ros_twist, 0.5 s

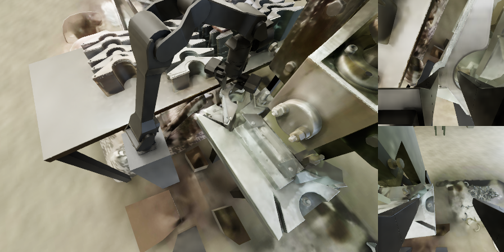R 345 -228 268, 75 1 -66, 1 -100 0, 86. L 351 299 57, 2 -3 -100, 56 -82 4, 26. Camera 67 3 527, 17 40 -90, 92 -38 1

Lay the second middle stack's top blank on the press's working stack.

right_twist: {linear: {x: 0.000, y: 0.000, z: 0.000}, angular: {x: 0.00, y: 0.00, z: 0.00}}
right_gripper: {position: 0.086}
left_twist: {linear: {x: -0.001, y: 0.000, z: 0.003}, angular: {x: 0.00, y: -0.01, z: -0.01}}
left_gripper: {position: 0.041}
